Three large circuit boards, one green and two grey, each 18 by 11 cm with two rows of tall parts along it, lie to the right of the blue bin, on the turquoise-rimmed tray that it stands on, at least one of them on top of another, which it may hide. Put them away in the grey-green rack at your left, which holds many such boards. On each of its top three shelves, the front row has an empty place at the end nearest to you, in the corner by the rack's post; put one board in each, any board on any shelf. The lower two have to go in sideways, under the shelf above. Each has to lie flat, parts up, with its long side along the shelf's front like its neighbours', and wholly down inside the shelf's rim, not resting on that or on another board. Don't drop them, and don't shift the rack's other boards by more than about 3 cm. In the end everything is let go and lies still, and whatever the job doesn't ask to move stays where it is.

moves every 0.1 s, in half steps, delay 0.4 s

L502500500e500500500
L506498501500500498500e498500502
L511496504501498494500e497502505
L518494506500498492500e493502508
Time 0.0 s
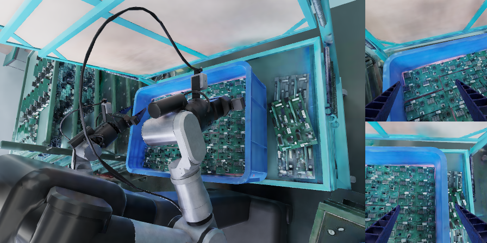C549 R429648317504582557600499495104e422611221 L319647337526558577595500468104e287605220

L524494507500498492500e492504512
L528492508500498490500e493504514
L535490509501498485500e491504516
L537488510501496484500e490504519
L541488510501496484500e488506521
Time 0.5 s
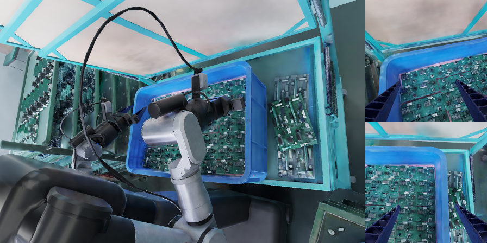C549 R429648317504582557600499495104e422611221 L322646338527556578595495470104e286605221

L547484510500498482500e489506523
L551484507498498480500e487506525
L551484507499498478500e485504526
L554484505499498478500e485504526
L554484503497498476500e486504530
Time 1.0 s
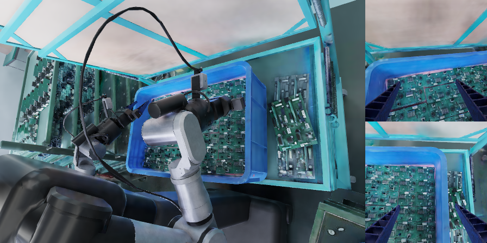C549 R429648317504582557600499495104e422611221 L332643341533551579594480474104e284606226

L559480500496500474500e484504530
L559482498497500476500e484502532
L560482495497500476500e484502532
L559484491495500475500e484500532
L559484487492502473500e484500532
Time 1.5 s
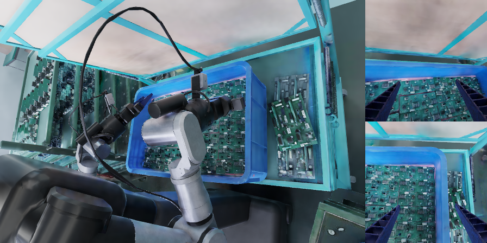C549 R429648317504582557600499495104e422611221 L346638342541545579588459478104e280607233

L558484483492504473500e483498534
L555486480493504475500e483496534
L554490476491504475500e485496534
L552490475489504476500e487496534
L547492473489506476500e487494534
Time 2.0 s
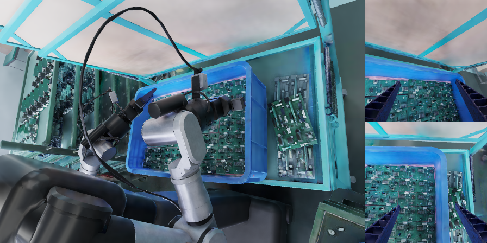C549 R429648317504582557600499495104e422611221 L361633340551537577575437481104e276607241

L545494472489506478500e485494534
L540500469488506480500e487492534
L540500467486508481500e487492534
L534502468486506481500e488492531
L530502467486506483500e488490529
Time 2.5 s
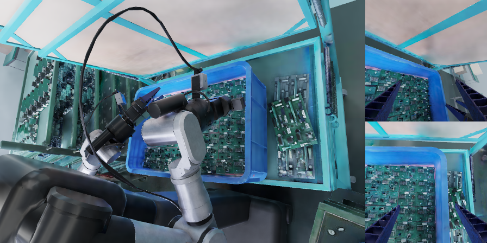C549 R429648317504582557600499495104e422611221 L373630334562532572557419487104e272606250

L527508465484508485500e488490529
L524508468484508485500e489490527
L520510467485506487500e489490525
L516510468485506489500e491490524
L514510470486506491500e491490523
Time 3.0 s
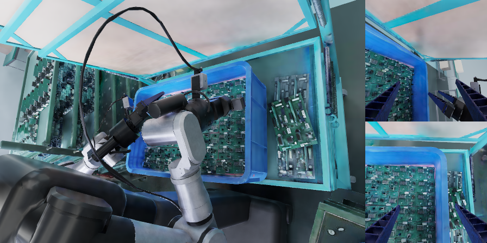C549 R429648317504582557600499495104e422611221 L382630326571529564541409496104e269604258

L509512476486506493500e492490520
L507512476488506492500e492490518
L506512478489504494500e493492516
L504512481489504496500e495492513
L503508485491502496500e496494511
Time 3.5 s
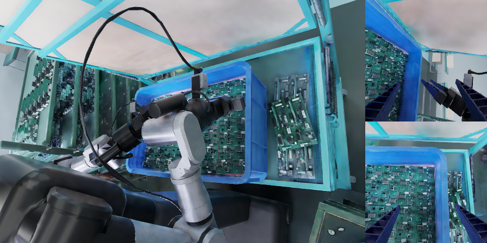C549 R429648317504582557600499495104e422611221 L387632318577529556531405508104e267601264

L501508487493502497500e496494509
L502506489e497496507
L499504494e497498505
L500504498e498498502
hold
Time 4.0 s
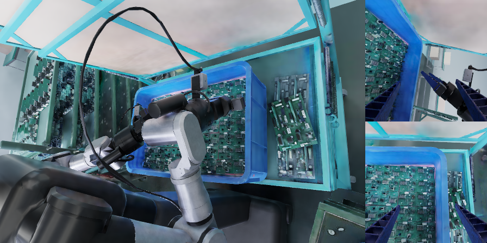C549 R429648317504582557600499495104e422611221 L388634314580530552526405516104e265600267

hold
hold
hold
R534478495500500500460
R567456488502498500460
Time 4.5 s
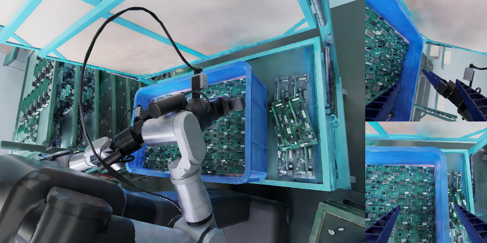C549 R429648317504582557600499495104e424611221 L388634313580531551526405516104e265599268

R588442489504500499460e591474493
R585444488504500499465e596468492
R588442489503498497478
R585444488502500500491
R554468494
R518490498e519488494
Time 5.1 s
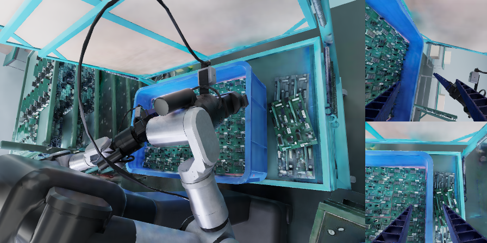C549 R443638315502581558600501496045e435607221 L388634313580531551526405516104e265599268

Re510492492
hold
hold
hold
R500506502500498500500e500500498
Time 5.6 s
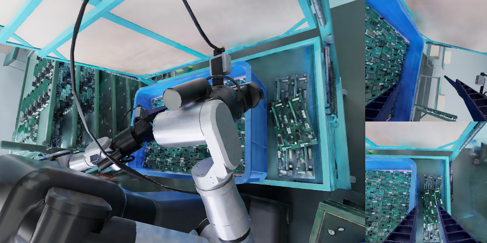C549 R454631313502581559600500496036e445603220 L388634313580531551526405516104e265599268

R498522509500494502500e501498496
R497544515499490504500e501498496
R498566517497488507500e503498497
R499584516498486509500e503498495
R504600511495486507500e503498495
R511614502495490507500e503496495
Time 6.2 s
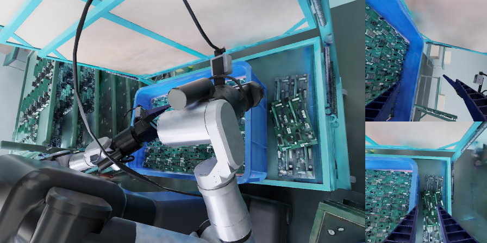C549 R453635315498581559600502501036e446603219 L388634313580531551526405516104e265599268

R515620493497492505500e503496493
R524626478496494501500e502496491
R532624467e503496493
R537616455495500497500e503496493
R540604448492502493500e503498493
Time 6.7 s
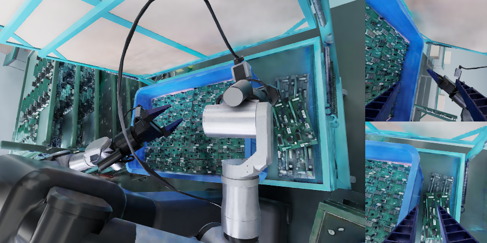C549 R454660318487580558599507513036e446602218 L388634313580531551526405516104e265599268

R536586449494502491500e501498496
R530564457494502493500e501498496
R518538470e502498498
R508512490e502498500
R503502497
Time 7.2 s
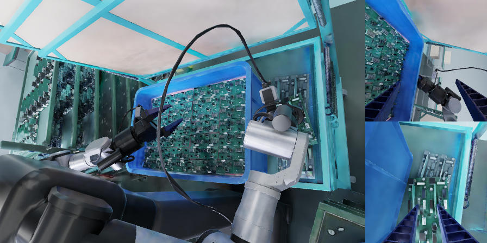C549 R463688309489582556599503514036e447601217 L388634313580531551526405516104e265599268

hold
hold
hold
R503510503502500498500
R504518509503500495500
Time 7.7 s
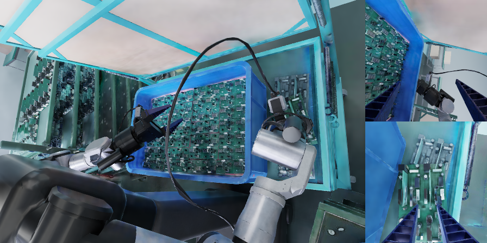C549 R465692305491584554599502514036e446602217 L388634313580531551526405516104e265599268

R499520513
R499520515
R499520515
R497518515
R498510509
R499502504
R498500502502500498464
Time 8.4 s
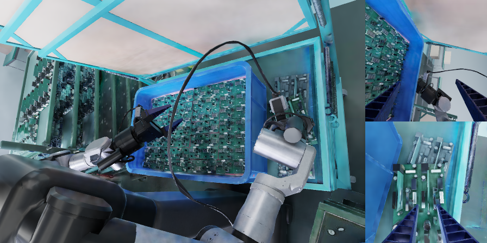C549 R466697308493583555599500514036e445603219 L388634313580531551526405516104e265599268

R499500504502500498464
R496500501500500500479
R500500500500500500485
R500500500500500500485
R500500500500500500485
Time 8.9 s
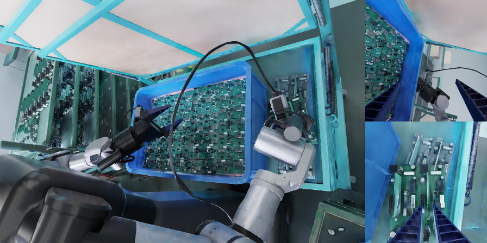C549 R465699309493583556599499514016e445603221 L388634313580531551526405516104e265599268

R506478499
R514458497
R527426502
R529408502
R525396503503496497490
R519394502
R519392502504496499490
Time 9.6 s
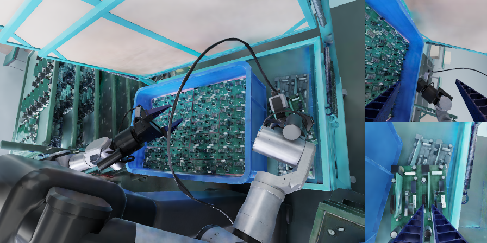C549 R467691308492584554599500513016e448601218 L388634313580531551526405516104e265599268

R517392502
R518396500502496498490
R516396501
R515414501502496498490
R511432504
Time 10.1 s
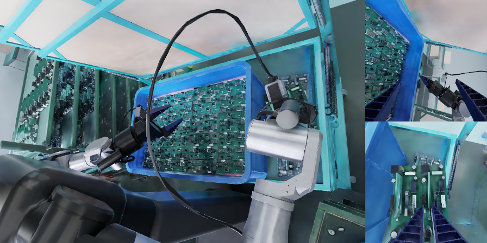C549 R472665307491583555599500516016e456593211 L388634313580531551526405516104e265599268

R507464503
R505486503
hold
R500496502
R501496504
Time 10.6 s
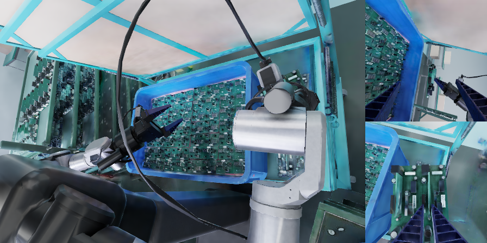C549 R475647307490583555598499519016e462586209 L388634313580531551526405516104e265599268

R501496504
R500496502
R500496502
hold
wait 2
R482500510501498504490e500504508
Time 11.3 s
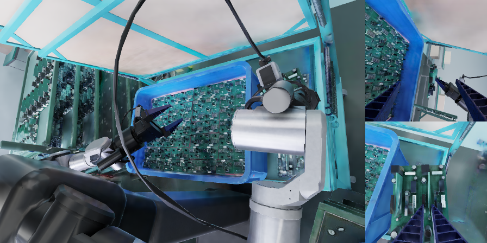C549 R475646307490583555598499519016e462586210 L388634313580531551526405516104e265599268

R428500536501490512490e500512529
R358498563501478522490e502522559
R306488577500466529490e500528584
R279478566496460528490e497526601
R273466547493456524490e495518608
R285462520492454518490e492508606
R321466498492460510490e492500594
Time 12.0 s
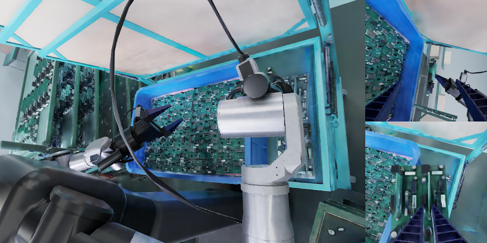C549 R449646317471580552594513532016e462588219 L388634313580531551526405516104e265599268

R370474485493468504490e491496573
R423486486496478501490e492496547
R470494494498490500490e496498521
R493500497
hold
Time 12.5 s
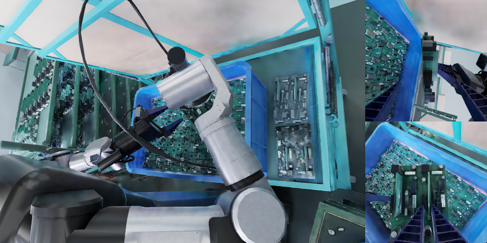C549 R401638321445578531575529559016e461591241 L388634313580531551526405516104e265599268

hold
hold
hold
hold
L500500500500500500460
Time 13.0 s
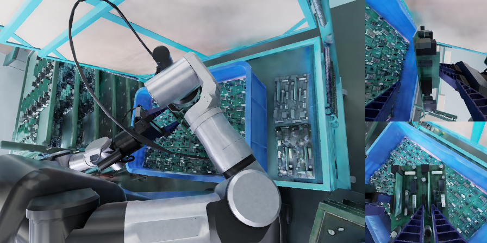C549 R397637321444578528572530562016e460591245 L388634313580531551526405516104e265599268

L500500500500500500460
L500500500500500500460
L500500500500500500460
L500500500500500500460
L500500500500500500460
L498500500498500500471
L500500500498500500471
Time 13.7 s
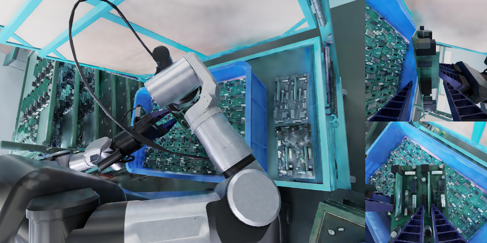C549 R397637321444578528572530562016e460591246 L388634313580531551526405516042e265599268

L498500500500500500471
hold
hold
hold
hold
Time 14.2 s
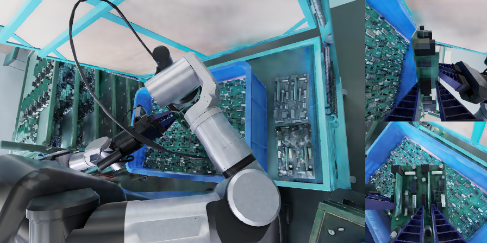C549 R397637321444578528572530562016e460591246 L388634313580531551526405516030e265599268

R500500502500500500521
R500500502500500500521
R500500500500500500516
L504496499
L502496500
L502496498
L503496497
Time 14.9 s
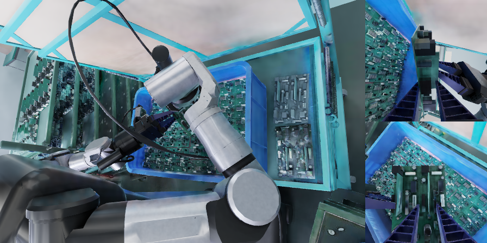C549 R397637321444578528572530563035e460591246 L387635313580531551527405516030e265599268

R515484493
R528466486
R550450483503504495500
R563442478504508491500
R579442477507512486500
R589444475511516483500
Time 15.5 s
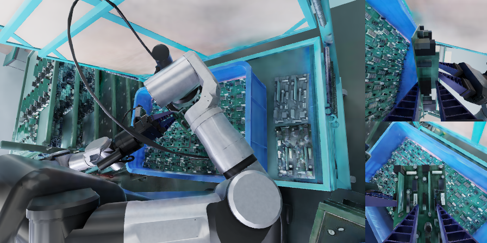C549 R399633320443578528572530563035e463588243 L387635313580531551527405516030e265599268

R595444473511516483500
R592444472511516483500
R595442473513518483500
R594442472511516483500
R583450476509514484500
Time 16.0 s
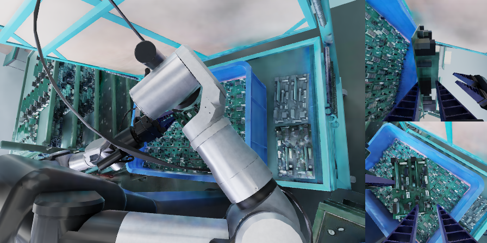C549 R420618313456581539581517556035e471578232 L388634313580531551526405516030e265599268

R570458483507512486500
R537478490505506493500
R512494497
hold
hold
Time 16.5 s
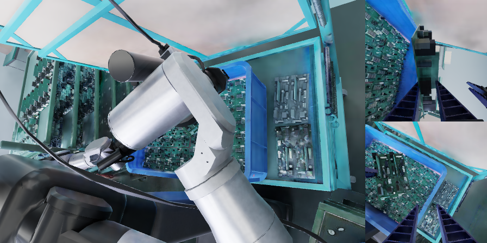C549 R442605307474582551589501545035e474571219 L388634313580531551527405516030e265599268

hold
L493502508500496500490e499502496
L478508529498484500490e501504485
L453516555494468501490e502510471
L421524578493452504490e501512459
L388528590491438504490e503512448
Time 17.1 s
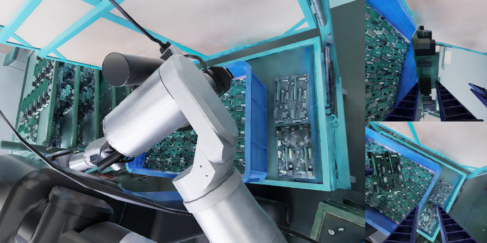C549 R443604307475582552590500544035e474570217 L387634313580531552526405516030e265600266

L354528591492426502490e505512440
L319524582494418499490e506510431
L288522560496412501490e506506425
L266514532500408502490e508504425
L258506497502408502490e510500424
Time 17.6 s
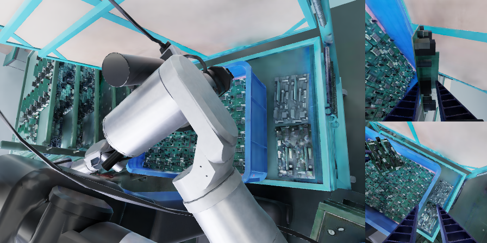C549 R443604307475582552590500544035e474570217 L363639333547536581516407532030e266602256

L261494465507412503490e511496428
L280482439511418506490e512492434
L310474424514428507490e512492442
L348474422514442507490e510490453
L390478434512456508490e507492466
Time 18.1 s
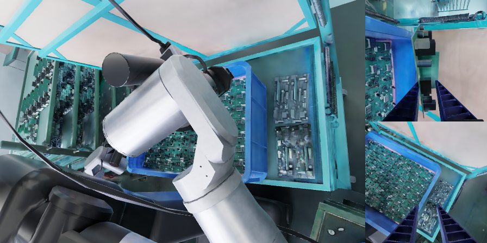C549 R443604307475582552590500544035e474570216 L303641338472534590487406531030e268603238

L435486457506474507490e506496480
L474494483501490504490e500496492
L491498496
hold
hold
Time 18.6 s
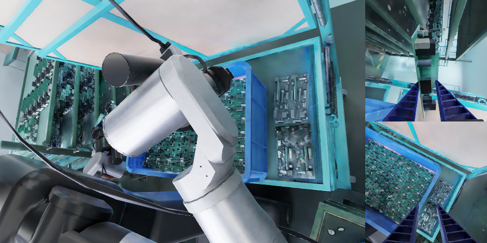C549 R443604307475582552590500544035e474570216 L269635322432523570481403513030e271601227

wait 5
L488500501500492500490
L476498503502484500490
L466498505502474500490
L460500503500468502490
L460500503500466502490e556532525
L461500500500466500490e559530528
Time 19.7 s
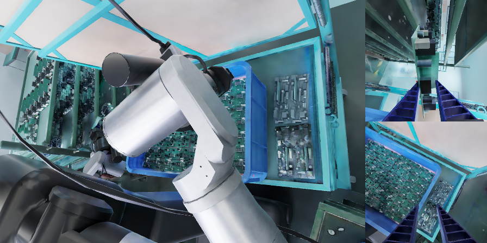C549 R443604307475582552590500544035e474570216 L265634321427522565481402511030e274603228

L461502498500464500490
L459502499500464502490
L456504503500466502490
L452508504500464502490
L445512512500468502490
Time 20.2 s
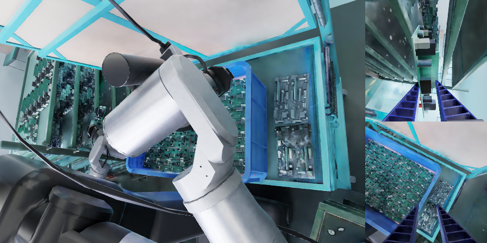C549 R443604307475582552590500544035e474570216 L254634321410521539479402505030e284609236

L439514521500472500490
L456508516500482500490
L460506513500488500490e507500533
L457514511500488498490e504498530
L459512511500488498490
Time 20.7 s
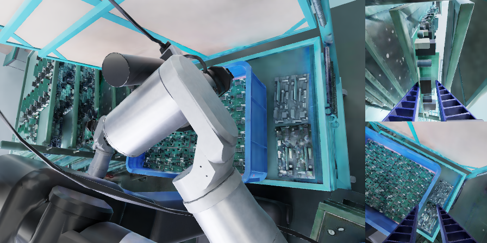C549 R443604307475582552590500544035e474570216 L241637323403520510480402498030e290612251

L472508510500494500490
L479508507500496500490
L482514504500496498490
L482510504502496498490
L486508503
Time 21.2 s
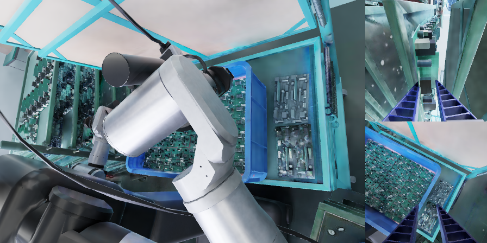C549 R443604307475582552590500544035e474570216 L231639326402520501480402496030e291612260

L488508503500498498490
L492510502
L493510504
L495512503
L496506501
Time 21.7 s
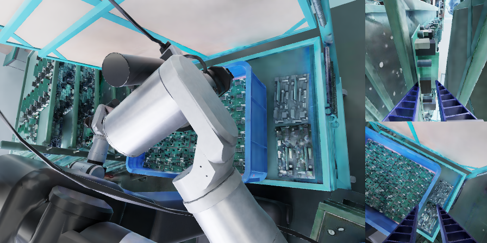C549 R443604307475582552590500544035e474570216 L228642326403523497478403495030e290611262

hold
hold
hold
hold
hold
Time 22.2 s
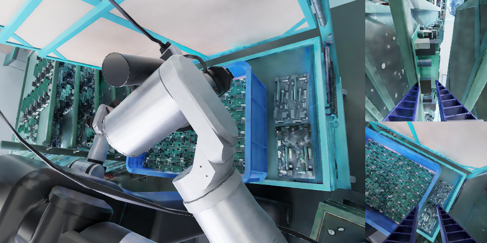C549 R443604307475582552590500544035e474570216 L227644326403523497477403495030e290611263

hold
L500500500500500500535
L500500502500500500535
L500500502500500498528
L502502500500500498509
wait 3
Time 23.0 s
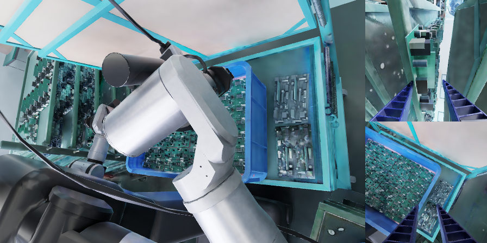C549 R443604307475582552590500544035e474570216 L227643326403523497477403495062e290611263

hold
L517506504
L533512509
L546516515
L550516514
L537528510
L520538508
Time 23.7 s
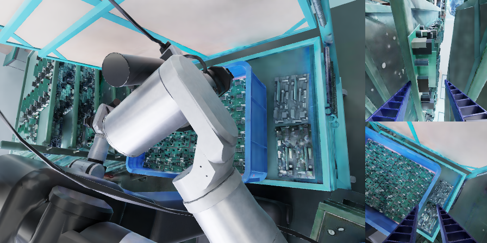C549 R443604307475582552590500544035e474570216 L230644327403523497477403495063e291611265

L498536502
L485528499
L470516494
L460508494
L457506491
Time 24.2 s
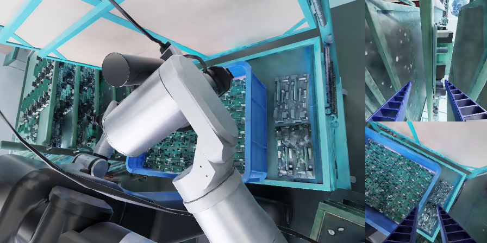C549 R443604307475582552590500544035e474570216 L236652329403523497477403495063e296611269

L459506490
L463504492e471494498
L468502495e471494500
L471500496
L472502496
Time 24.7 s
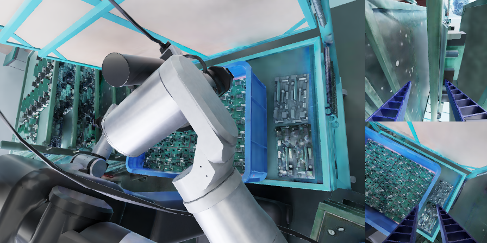C549 R443604307475582552590500544035e474570216 L228655328403523497477403495063e292610269

L474502493
L476500495
L510494500
L542486505
L564478511502510500500
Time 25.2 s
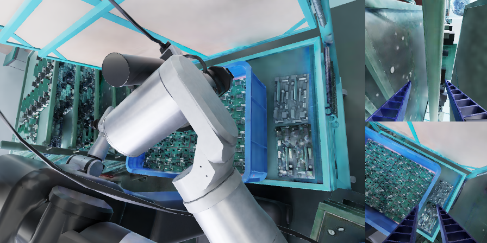C549 R443604307475582552590500544035e474570216 L220655326403523497477403495063e288609268

L566468510502518500500
L541480499500512500500
L529478494502520500500
L530464489500532500500
L532458485500538500500
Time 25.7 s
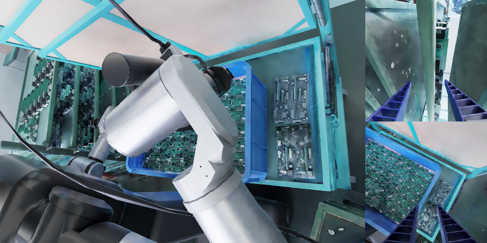C549 R443604307475582552590500544035e474570216 L230651327403523503477403496063e288610262

L530456485502538500500
L526466486502530500500
L522472489500524500500
L511486496500514500500e474484473
L504496499e485492495
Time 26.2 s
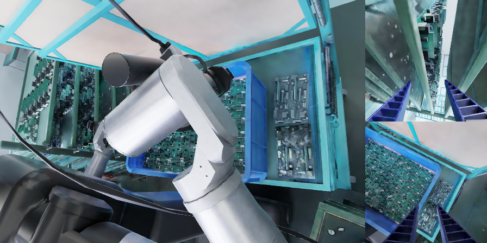C549 R443604307475582552590500544035e474570216 L237642324407523528477403503063e283610245

hold
hold
hold
hold
L509500512500506498500e497500503
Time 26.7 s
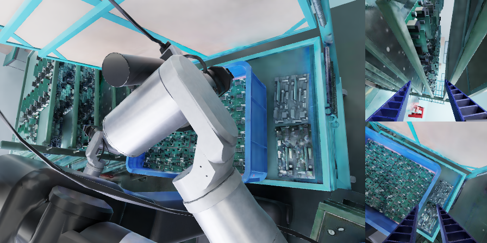C549 R443604307475582552590500544035e474570216 L240639323410523538477403505063e277607236

L535504539497518497500e494500510
L576508576494536493500e492500518
L621510607494554491500e490500529
L663508618494568491500e487500535
L703504614492580493500e485498542
L738498596493588495500e484496548
L763492564495594497500e485494552
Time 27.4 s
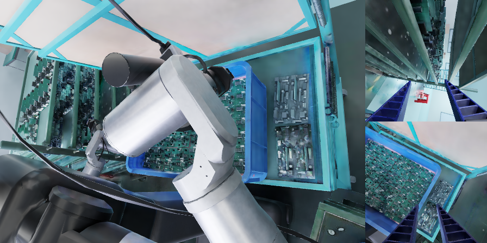C549 R443604307475582552590500544035e474570216 L255641338424528558475404514063e276607240

L777484524498598500500e483492553
L773482478500600502500e482488551
L756480435502598502500e482486549
L730480399504592501500e484484548
L694480376504584501500e485484546
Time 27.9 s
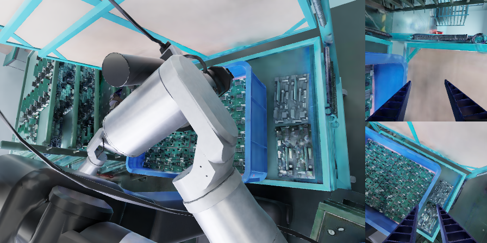C549 R443604307475582552590500544035e474570216 L318641358491535593494406535063e271605251

L653484365504576501500e486484540
L615484369506564499500e487484534
L582488386503552497500e489486527
L553492413502538498500e492490520
L526494449502522500500e497494513
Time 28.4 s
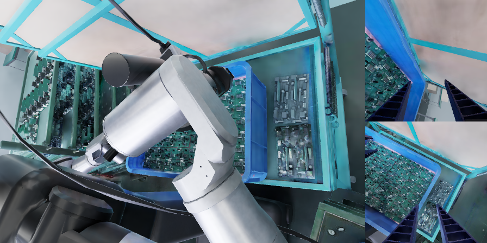C549 R443604307475582552590500544035e474570216 L375636332562533571521406525063e267602262

L510496479502508500500e499498504
L503498495
hold
hold
hold
